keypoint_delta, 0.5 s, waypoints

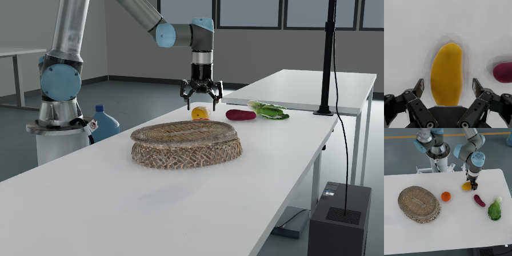R 34 327 1573, 0 100 1, 98 0 -20, 88. Camera 363, 0 24 97, 100 0 0

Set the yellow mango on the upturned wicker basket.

R500512500496501501505501499
